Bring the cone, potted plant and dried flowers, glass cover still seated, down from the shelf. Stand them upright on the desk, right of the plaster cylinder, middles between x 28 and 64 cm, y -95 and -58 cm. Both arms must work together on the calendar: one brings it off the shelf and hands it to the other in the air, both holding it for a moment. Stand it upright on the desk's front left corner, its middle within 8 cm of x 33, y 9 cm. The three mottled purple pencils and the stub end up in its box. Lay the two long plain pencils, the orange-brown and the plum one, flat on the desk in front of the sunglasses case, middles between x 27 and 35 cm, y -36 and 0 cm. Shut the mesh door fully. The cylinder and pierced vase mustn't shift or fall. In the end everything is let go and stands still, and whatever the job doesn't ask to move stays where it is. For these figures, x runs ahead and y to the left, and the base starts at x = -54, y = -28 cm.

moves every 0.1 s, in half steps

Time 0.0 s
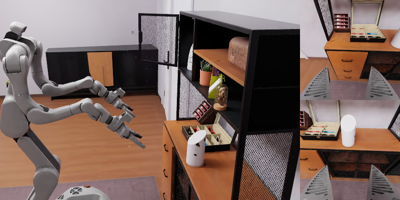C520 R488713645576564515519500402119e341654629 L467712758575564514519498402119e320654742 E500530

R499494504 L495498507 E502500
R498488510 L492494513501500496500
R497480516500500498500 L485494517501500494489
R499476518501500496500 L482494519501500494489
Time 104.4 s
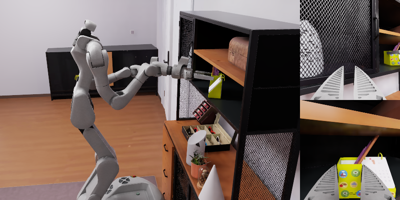C520 R592618675598508480479500402071e441651671 L551628769596488474474498404029e385652783 E500530

R498496500
R500496500
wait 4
R494500501 L497506503501500502500
R488500499500498500490 L492512506
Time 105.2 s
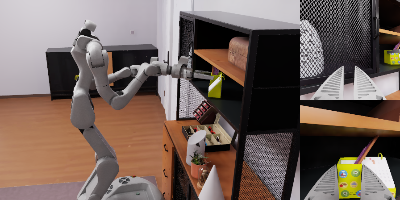C520 R592616674598508479479501402071e440652671 L551628770596489474474498403029e384652783 E500530

R478502499500496500490 L486520507503502505507
R473506502500494500490 L482524508502502507507
R472508504500494502490 L482524508502504507505
R472510506500492502490 L482524508502504507500
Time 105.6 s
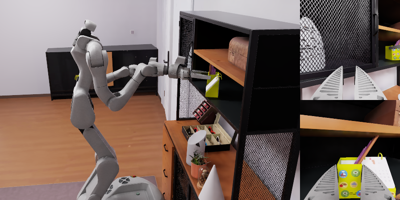C520 R587616673598507482482501402071e436653669 L548632772596493473473500404035e381651785 E500530

R472508506501492502490 L482526508502502507500
R478510505 L486520505
R479510503500496502490 L486520505501504504509
R475508502500494500490 L484522506501504506509
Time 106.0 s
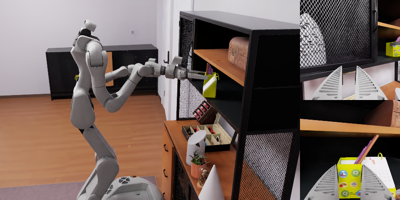C520 R582616673599507485484501401071e433654666 L545636773596497471471500404040e379650787 E500530

R472508506500490500490 L481524510502504507505
R472508506500490502490 L480524507502504507500
R471508501500492502490 L482526508502502507500
R471508501500494502490 L482526508501502506500
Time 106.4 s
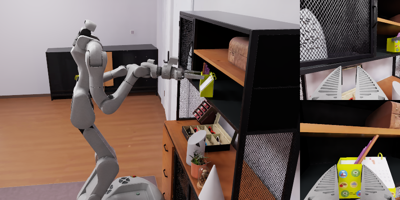C520 R577616673599507490490501401071e427656662 L542640776595501470470501405042e376648788 E500530

R471508501500494502490 L480526507501504506500
R470508503501492502490 L482526508502504507500
R470510503501490502490 L482528508502504507510
R468510503500490500490 L482526508502502507510
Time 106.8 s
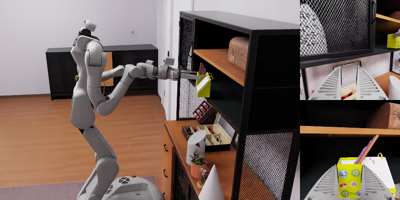C520 R571616674600507495495501400071e422656659 L538645777594506468468501405048e373646790 E500530

R468510505500488500490 L481528510501502506506
R468508507500488502490 L480526507501504506500
R468506507500488502490 L481526510502504507500
R470508507500488502490 L481524510502504507500
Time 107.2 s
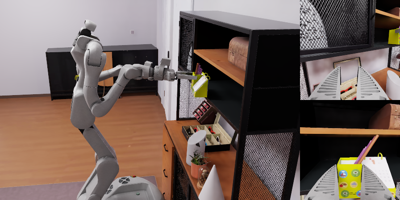C520 R565616674600508502502501400071e416657653 L535649780593510466466501406051e370645792 E500530

R468510505500490500490 L481526510502502509500
R468508507500490500490 L482528508502502509500
R480508506500492502490 L487516503
R485510511500492502490 L489514504500502502507
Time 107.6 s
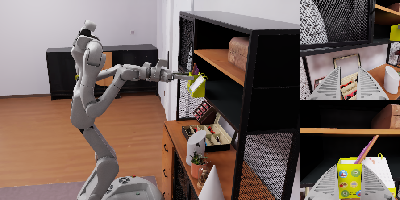C520 R560617675599508508508500400071e410656649 L532653781593514465465501407052e369643793 E500530

R483516519500490500490 L486520507501502504507
R480518522502488500490 L484522508501504506505
R478520522502488500490 L482522508501504506500
R478518522500488500490 L482524508502502507500
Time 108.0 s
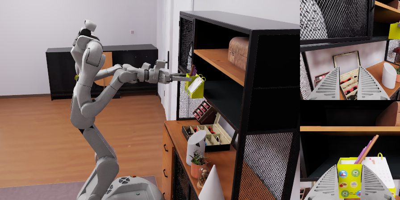C520 R557620679599507515515501401071e405655644 L529657783591518464463501407057e367642795 E500530

R478520523500488502490 L482524508502502507500
R481516520500490502490 L486522507
R483516519500490500490 L488522505501502504507
R485516521502490500490 L486522505503502505507
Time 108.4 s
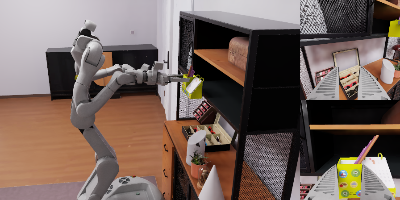C520 R553622682597507521521500402071e400653640 L526660784590521463462501408061e366640796 E500530

R484524523501490502490 L486522507503504505504
R484524523500490502490 L488524507502504507500
R484524523500488500490 L487524509502502507500
R484524525500488500490 L488524507503502505500
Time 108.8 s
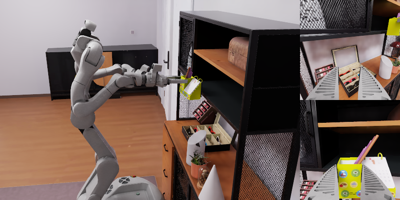C520 R551626687596507528528500404071e396652637 L524664785589525461460501408062e365639797 E500530

R484524523500490502490 L486526507503502505500
R488518518500492502490 L490518506
R487518520501492502490 L490520506503502505508
R485520521502490500490 L488524505502502507508
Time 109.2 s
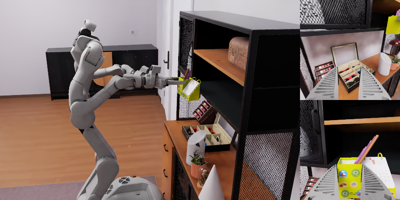C520 R548628690594507533533500406071e393650634 L522668786588527460458501409067e365638798 E500530

R482522522500488500490 L488526507502502507505
R483524521500490502490 L488528507502502507500
R484524523501490502490 L487526509503502505500
R484522525501488502490 L488526507503502505500
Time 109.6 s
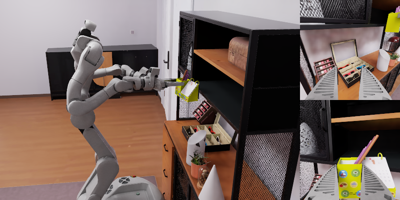C520 R545632695591508540540501408071e390648631 L520672787586531460457501410069e364637799 E500530

R482522522500488500490 L488526507503502505500
R486518515500492500490 L490520506503502505500
R488520516500492502490 L491520504503502505508
R485518519500492502490 L490524506503502505508
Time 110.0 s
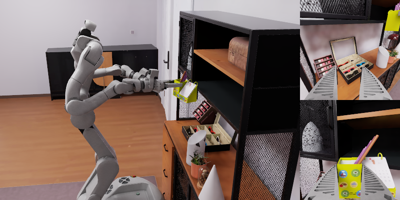C520 R543635698589508545545500411071e389647628 L519676788585534459456501410073e364636800 E500530

R485520521500490500490 L488528507502502507505
R482522524502490500490 L486526505502504507500
R482524524501490502490 L486526505502504507500
R482522524500488502490 L488528505502502507500
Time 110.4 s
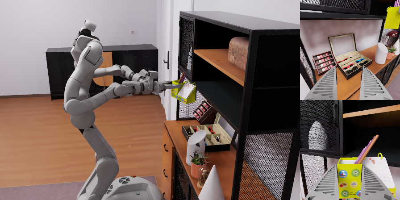C520 R540638702586508551551500414071e388646626 L517680790582538458455500411075e364635802 E500530

R482522524500488500490 L488526505503502505500
R486516515502492500490 L491522504
R488518516501492502490 L491522504503502505507
R487520521500492502490 L489524504502504507507
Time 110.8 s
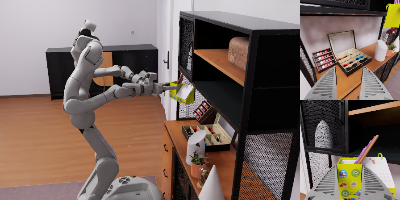C520 R537641706583508556556501417071e388645624 L515684790581541458453500412079e365634803 E500530

R486520523500492500490 L486526505502504507505
R486518525500490500490 L488526507503502505500
R486520523500490500490 L490524506503502505500
R486520523500490500490 L489524504502502507500
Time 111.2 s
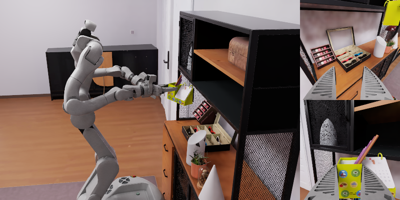C520 R535645710579508561561500421071e388645623 L513689792579544457452500412081e365633804 E500530

R486518525502492500490 L488526505502502507500
R491512519502494500490 L491520504
R494512517500494500490 L493518504503502503507
R495516521 L491518504503504503507
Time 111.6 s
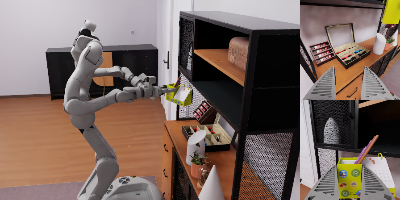C520 R533648714577508564564501423071e389645623 L511693792577547457451499413085e365633805 E500530

R493518527500494500490 L489522504503504505500
R496518524 L490520506503502505500
R496518524500494498490 L492520506503502505500
R496518524 L491522504503502505500
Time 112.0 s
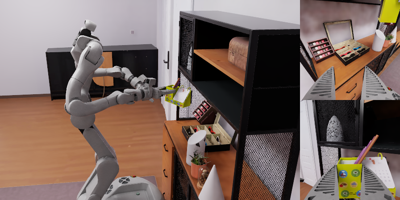C520 R532652719575508566566501425071e390646624 L509697793575550456450499413087e366632806 E500530

R496518526500494500490 L493520504503502505500
R498512518 L495514505
R498512518 L497510503
R494516523500496498490 L498506501501502502500
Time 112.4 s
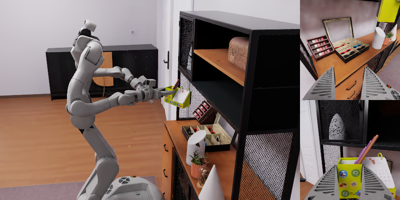C520 R531655723573508568568501427071e392647625 L508699794573552456449499414087e366632806 E500530

R496518524500494498490 L498504501
R496518524 L498506501
R496518524500496500490 L498508501
R496516524500496500490 L498506501
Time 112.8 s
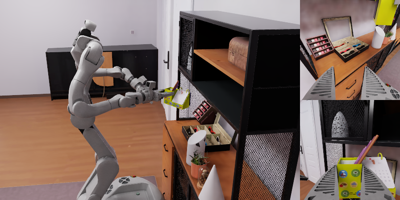C520 R531659727571508570570501429071e394648626 L508700794573553456449499414087e367631807 E500530

R498516524500494500490 L498506501
R497512520 L498504500501502502500
R497512520
R494516523502496499490
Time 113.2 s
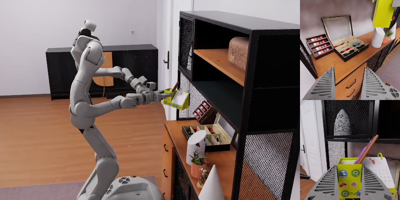C520 R530662732569508572572501431071e395649627 L507700794572553456449499414087e367631807 E500530

R497518522502496499490
R496518524500494500490
R496516526
R496518526500496500490
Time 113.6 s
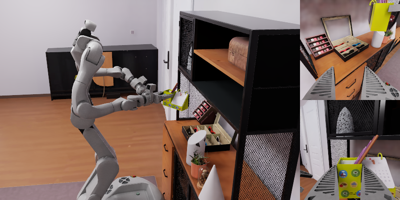C520 R529666736567508574574501433071e397651629 L507700794572553456448499414087e367631807 E500530

R496518524500496500490
R498512518
R497512520500496498490
R497516522500494498490
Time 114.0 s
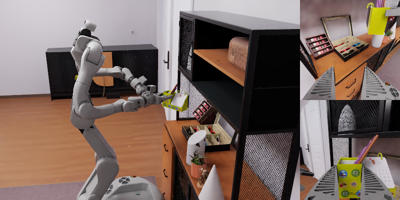C520 R529669740565508575575501434071e399652630 L507700794572554456448499414087e367631807 E500530

R496518524500494500490
R496516526
R496516526502494500490
R496518524
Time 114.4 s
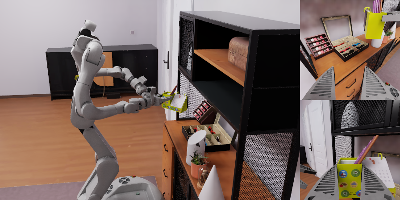C520 R528673744563508577578501437071e401653632 L507700794572554456448499414087e367631807 E500530

R496516524500496500490
R495512519
R498512518500496498490
R497516522
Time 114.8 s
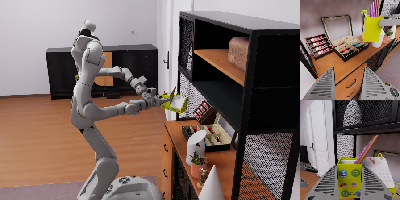C520 R527676748561508579579501439071e403654634 L507700794572554456448499414087e367631807 E500530

R498518526502496500490
R498516526502496500490
R498516526500496500490
R496516526500496498490
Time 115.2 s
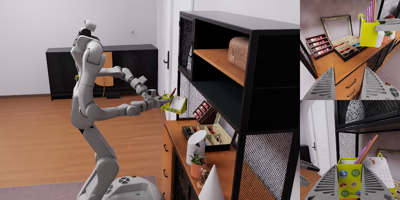C520 R527680753559508580580501440071e406655637 L507700794572554456448499414087e367631807 E500530

R496518526500496498490
R497514520
R497512520500496500490
R497514522
